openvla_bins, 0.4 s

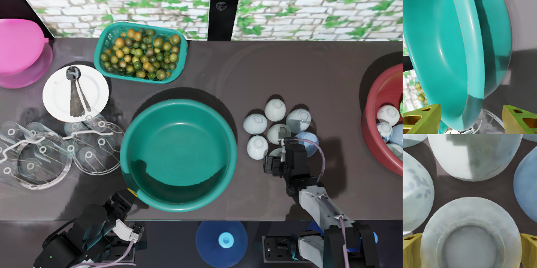R 275 88 1089, -1 -26 97, 100 0 1, 76. L -208 197 924, 49 -36 80, -41 71 57, 51. Camera 1084, 0 -32 -95

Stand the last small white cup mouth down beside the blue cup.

128 128 128 128 128 128 97 128 128 128 128 128 128 137
